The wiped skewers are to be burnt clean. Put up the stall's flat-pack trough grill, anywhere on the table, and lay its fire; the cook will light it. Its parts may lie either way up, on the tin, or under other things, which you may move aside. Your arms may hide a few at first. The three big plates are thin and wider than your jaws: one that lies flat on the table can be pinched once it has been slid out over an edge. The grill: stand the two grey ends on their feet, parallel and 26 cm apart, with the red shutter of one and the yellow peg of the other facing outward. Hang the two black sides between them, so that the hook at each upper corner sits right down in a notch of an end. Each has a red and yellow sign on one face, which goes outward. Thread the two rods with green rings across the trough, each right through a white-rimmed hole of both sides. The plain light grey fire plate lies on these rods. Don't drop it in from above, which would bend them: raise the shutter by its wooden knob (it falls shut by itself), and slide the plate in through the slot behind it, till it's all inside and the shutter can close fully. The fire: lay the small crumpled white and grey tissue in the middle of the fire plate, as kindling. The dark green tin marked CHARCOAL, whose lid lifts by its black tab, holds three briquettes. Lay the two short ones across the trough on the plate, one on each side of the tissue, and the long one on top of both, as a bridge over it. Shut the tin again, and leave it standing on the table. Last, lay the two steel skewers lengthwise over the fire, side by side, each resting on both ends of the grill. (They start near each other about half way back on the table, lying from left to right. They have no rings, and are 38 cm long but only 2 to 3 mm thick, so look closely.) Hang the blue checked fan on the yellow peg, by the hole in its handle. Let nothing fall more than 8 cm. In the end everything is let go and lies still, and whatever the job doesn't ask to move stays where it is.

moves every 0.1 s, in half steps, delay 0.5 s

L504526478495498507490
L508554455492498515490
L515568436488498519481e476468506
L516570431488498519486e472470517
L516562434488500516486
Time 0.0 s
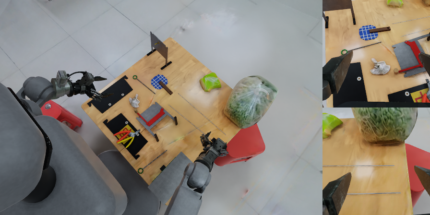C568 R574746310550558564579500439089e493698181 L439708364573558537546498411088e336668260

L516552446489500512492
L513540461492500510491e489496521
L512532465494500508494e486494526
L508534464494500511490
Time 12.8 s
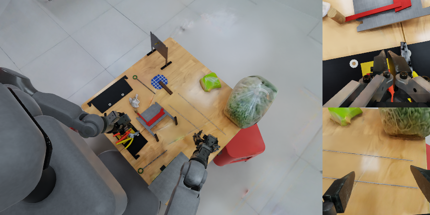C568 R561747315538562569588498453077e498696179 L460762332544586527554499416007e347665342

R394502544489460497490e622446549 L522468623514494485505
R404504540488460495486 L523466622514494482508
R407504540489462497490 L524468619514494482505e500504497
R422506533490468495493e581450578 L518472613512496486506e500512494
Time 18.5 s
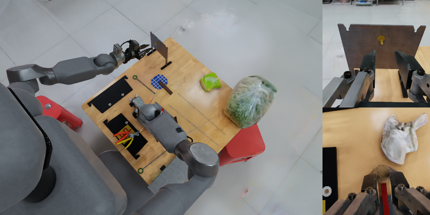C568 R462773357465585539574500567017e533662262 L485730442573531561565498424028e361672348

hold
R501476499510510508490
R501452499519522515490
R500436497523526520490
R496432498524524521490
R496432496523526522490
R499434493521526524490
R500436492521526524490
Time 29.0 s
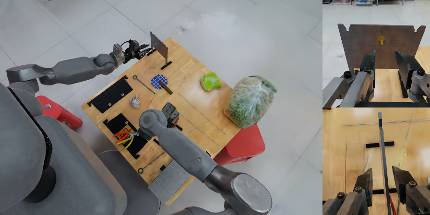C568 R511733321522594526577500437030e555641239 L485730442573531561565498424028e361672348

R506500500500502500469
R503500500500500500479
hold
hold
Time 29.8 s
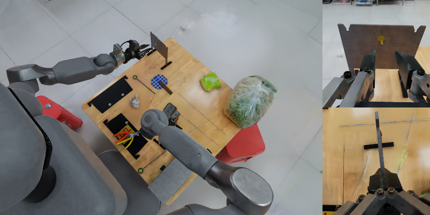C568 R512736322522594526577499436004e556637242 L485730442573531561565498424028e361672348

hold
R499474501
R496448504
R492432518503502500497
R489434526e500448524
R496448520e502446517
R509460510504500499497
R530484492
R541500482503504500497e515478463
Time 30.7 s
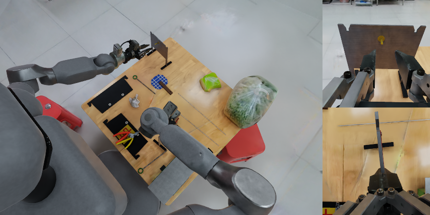C568 R512731321522594524577498436004e556634242 L485730442573531561565498424028e361672348

R560518471e517484447
R570532464
R564538461
R548536467499504501497
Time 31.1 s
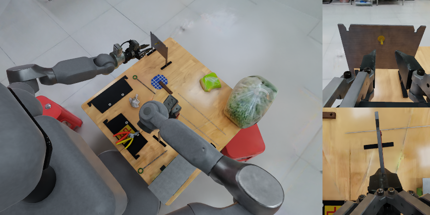C568 R513723323522594525576499435004e557626243 L485730442573531561565498424028e361672348

R532528476
R523520484
R510510493
hold
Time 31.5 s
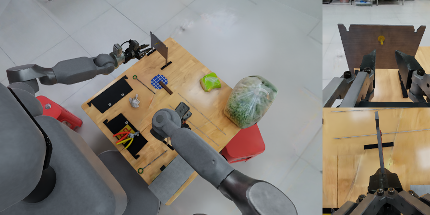C568 R524727318523594526575500434004e560624233 L485730442573531561565498424028e361672348

hold
hold
hold
hold
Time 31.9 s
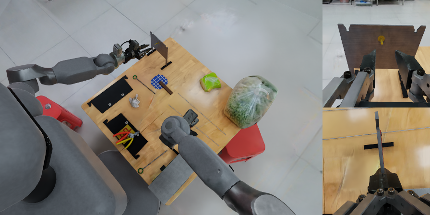C568 R531732313523594525574500433004e561625226 L485730442573531561565498424028e361672348

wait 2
R499504501
R499510501
R499516499
R499518499497502500497
R497514497
R499510499
R499510499
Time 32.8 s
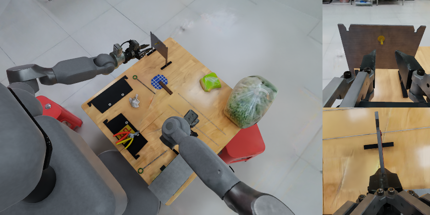C568 R531732313523594526574500433004e561626226 L485730442573531561565498424028e361672348

R499510499
R499510499
R499508499
R499504499
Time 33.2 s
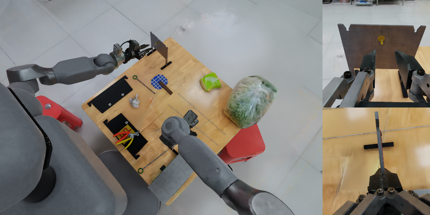C568 R531735313523594525574500432004e561627227 L485730442573531561565498424028e361672348

R497504497
R497504497
R497504497
R497502497
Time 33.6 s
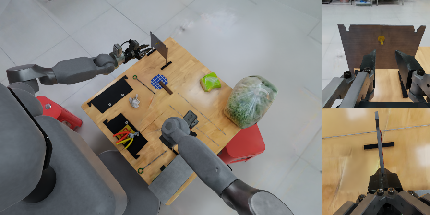C568 R531736313523594525574500432004e561628228 L485730442573531561565498424028e361672348

R499502496
R500500500
hold
R500498500
R501496499
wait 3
R501498499500500500527
R501498499501500499527
R501498501501500499522
R500500500500500500508
hold
hold
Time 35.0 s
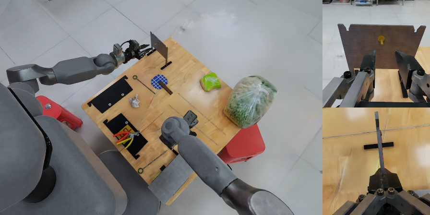C568 R531736313523594524574499432005e561628228 L485730442573531561565498424028e361672348

hold
hold
R492466491
R482432484
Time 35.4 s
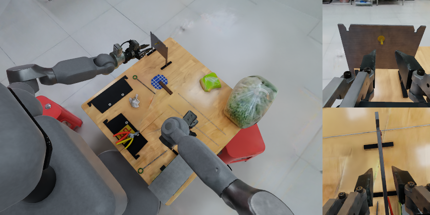C568 R531736313523594525574500433029e561627227 L485730442573531561565498424028e361672348

R464402492500502503510
R452392497498504507510
R430434512495506510516
R413484517492508512511
R402538513489506515519
R406568509489508515515
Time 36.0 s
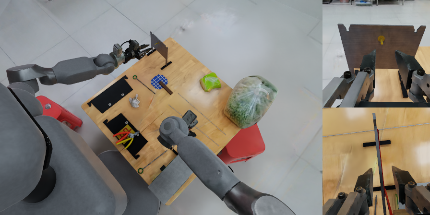C568 R528728310523595523573499432031e561624227 L485730442573531561565498424028e361672348

R408580505489510515522
R408580502488508516515e469582555
R418570501488506514516e468580542
R429560502491508511509
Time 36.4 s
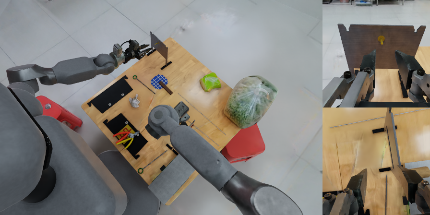C568 R514719311517597517569501428048e559622234 L485730442573531561565498424028e361672348

R445544504494506508513
R456534502494504508509
R456536502494504508507e478550512
R452542503494506508500e474560510
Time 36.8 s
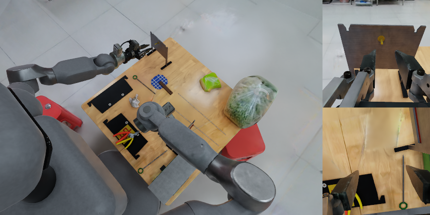C568 R497733312508599509564501423071e554633246 L485730442573531561565498424028e361672348

R449540500495506510500
R457532501495504507500
R456534502495504507500
R450540502494506508500e467554508
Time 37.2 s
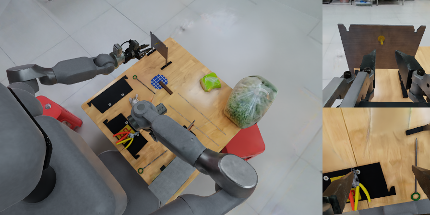C568 R488740313503600504561501421083e550642252 L485730442573531561565498424028e361672348

R453540499494504508500e467558503
R453536499494504508500
R453534502494506508500
R452536503494506508500
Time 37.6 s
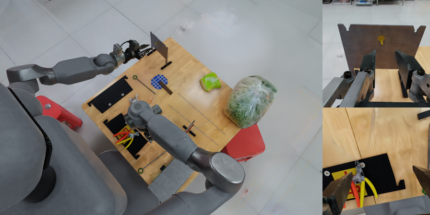C568 R479748314498600501558502419085e545652254 L485730442573531561565498424028e361672348

R452538503494504508500e463550501
R453538502494504508500e459554496
R445540499494506511500
R443542503494506511500
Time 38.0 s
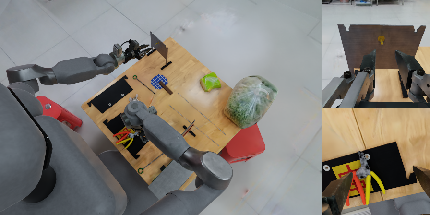C568 R471756314494600497556501417085e539661256 L485730442573531561565498424028e361672348

R453534502494506508500
R466526501496504504500e468536497
R482512500e479526492
R486504496
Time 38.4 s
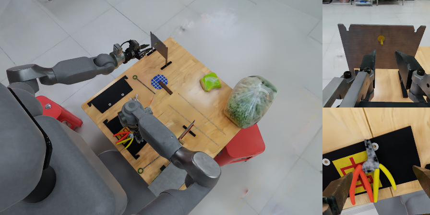C568 R462763315489599494553501415085e532669257 L485730442573531561565498424028e361672348

R494500500
R497500500
R496500498
hold
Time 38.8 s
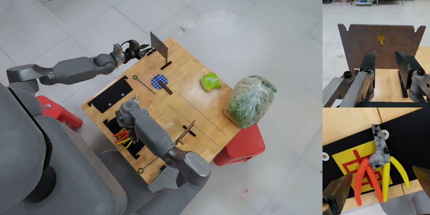C568 R455769315485598491550500413085e526674258 L485730442573531561565498424028e361672348

R497502500495500510500
R496506501491500517500
R504514504491502517500
R504516502491502514500e485524484
R506516500495502507500e482526484
R499516499
R497512500
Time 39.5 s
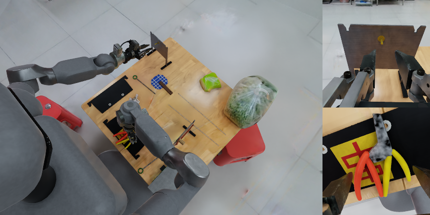C568 R453769315480597488551500414085e525676257 L485730442573531561565498424028e361672348

R500514500
R500514500
R500510497e489512494
R500506497e492510494
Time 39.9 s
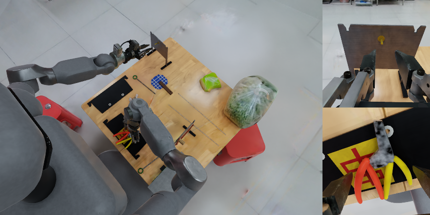C568 R454772315472595484550500414085e523679255 L485730442573531561565498424028e361672348

R496500498
hold
R499500501499502501460
R497500500499500501460
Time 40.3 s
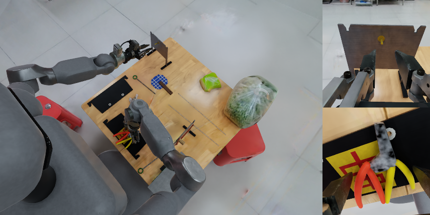C568 R454774316472595484550500413085e522680254 L485730442573531561565498424028e361672348

R500500500500500500460
R500500500500500500460
R499500499500500500460
R500500497500500500460
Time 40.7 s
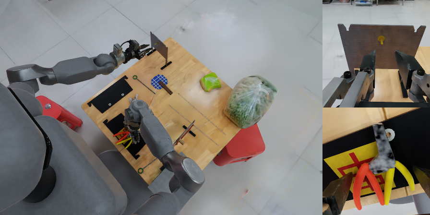C568 R454775315472595484550500413081e521681253 L485730442573531561565498424028e361672348

R501494499
R500488500
R501484501
R503482503
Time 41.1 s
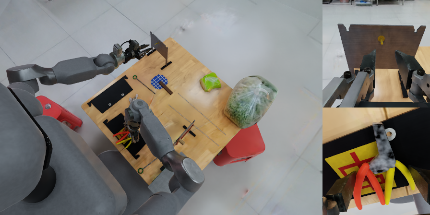C568 R454774315472595484550500413075e521682253 L485730442573531561565498424028e361672348

R504488504
R503494503
R503496503
R503498503
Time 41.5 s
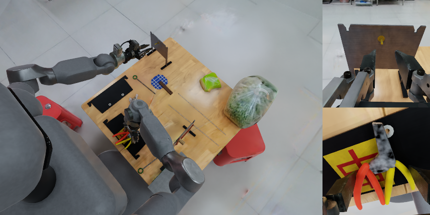C568 R453773315472594484550500413075e521681253 L485730442573531561565498424028e361672348

R503498503
R503498503
R503498503
hold
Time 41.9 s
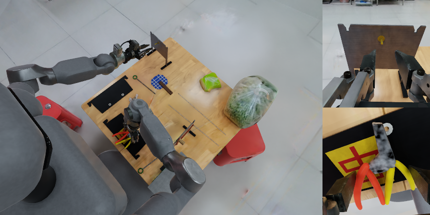C568 R453772315472595484550500413075e522681253 L485730442573531561565498424028e361672348

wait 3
R529500509500502500490
R557498516500506500490
R552500515
R552500515500504500490
R556500517501504501490
R552502515e509500486
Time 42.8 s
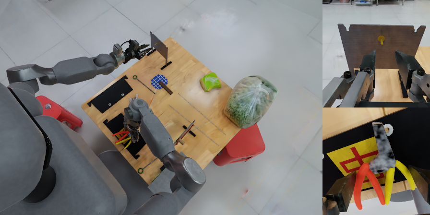C568 R454771315472594484550500413075e522681253 L485730442573531561565498424028e361672348

R550500514501504501490e508502488
R554500516500506503490
R549504512500506500490
R550500514500504500490
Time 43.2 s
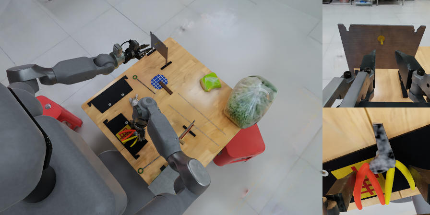C568 R464771318471594485547500412075e525679252 L485730442573531561565498424028e361672348

R556498517501504501490
R552500515
R553500514500506500490
R559500517501504501490e500500497
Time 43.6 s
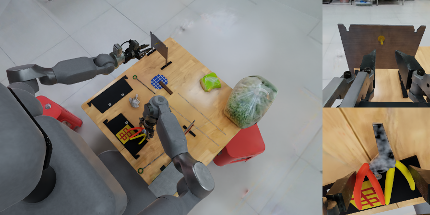C568 R475771321470594486544501410075e528678250 L485730442573531561565498424028e361672348

R550500514e499504496
R546502512500506503490
R549504512500506503490
R547502514500506500490
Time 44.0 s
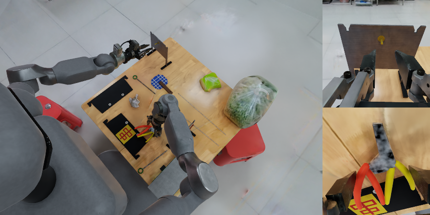C568 R484771324469594487542502409075e530676250 L485730442573531561565498424028e361672348

R539498513
R535500512500502500490
R535500512
R526500511501504501490
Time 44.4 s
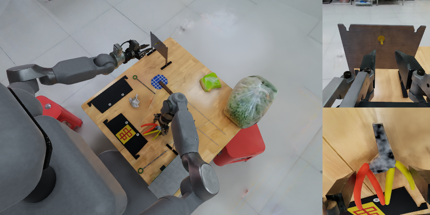C568 R494771326468594489539502408075e531676250 L485730442573531561565498424028e361672348

R515500508
R510506505
R507510505
R507510505
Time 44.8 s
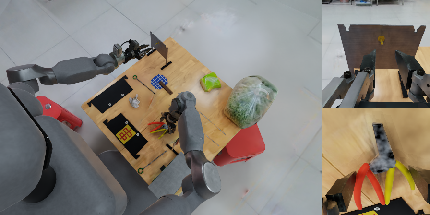C568 R503771328468594489537502407075e532674251 L485730442573531561565498424028e361672348

R503512503e489510502
R499514501e487512501
R492516500
R494512500
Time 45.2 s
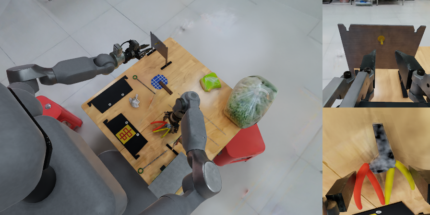C568 R506771329467594490535503407075e532673251 L485730442573531561565498424028e361672348

R496508498
R494504500
R494502500
R494502500
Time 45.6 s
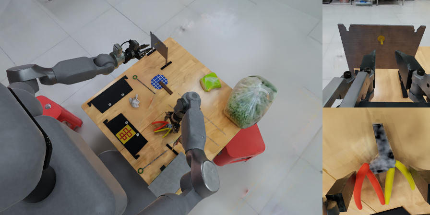C568 R508774330467594490535503406075e530674252 L485730442573531561565498424028e361672348

R494502500
R496502498
hold
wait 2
R500502500500500500514
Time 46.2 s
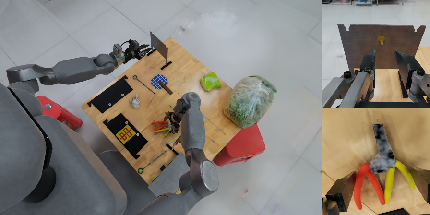C568 R507775330467594490535503406075e530675253 L485730442573531561565498424028e361672348

R500504500500500500513
R497468500500502500511
R496432498500502500505
R476430503500516506492
R457446503498530510492
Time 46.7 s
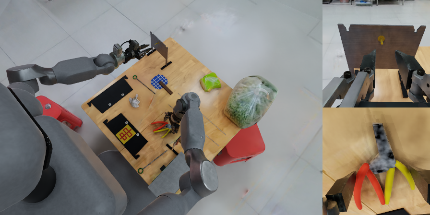C568 R507775330467594490535503407076e530675252 L485730442573531561565498424028e361672348

R444466497498534513485
R441472494498536513489e487538453
R438474494496536514486e480544451
R434474495498536515491
